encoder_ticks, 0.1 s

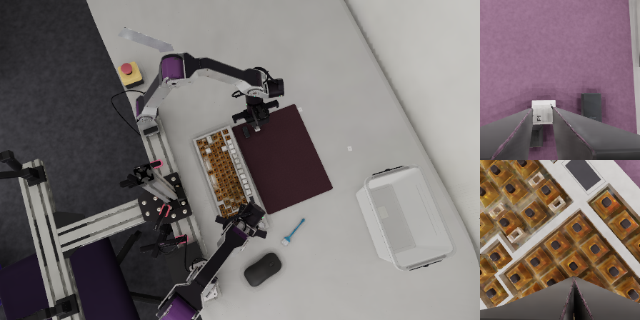R joints 31 78 27 -23 -5 -18, 189 -162 34, 17 20 -96, 77 -64 0, 0. L joints -14 121 77 -43 20 75, 362 138 35, -1 -34 -94, -100 -1 2, 14. Camera 149 -227 1201, 9 22 -97, 93 -36 0
2402,2938,2359,1782,1995,1843,0,1885,3419,2924,1560,2273,2903,14

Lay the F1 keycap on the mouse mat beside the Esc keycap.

2402,2938,2359,1782,1995,1843,0,1887,3452,2944,1576,2274,2907,0
